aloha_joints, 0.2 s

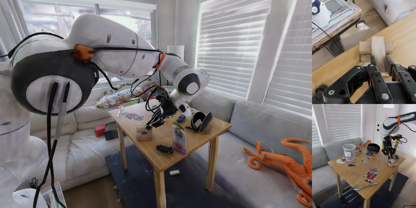R joints -49 27 40 -93 9 76 39, 486 -30 56, -52 49 -70, 69 72 0, 25. Camera 124 -454 402, 64 66 -39, 71 -71 -2
[-0.849, 0.465, 0.706, -1.617, 0.160, 1.331, 0.680, 0.28]

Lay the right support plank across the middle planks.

[-0.844, 0.458, 0.700, -1.637, 0.153, 1.347, 0.661, 0.00]
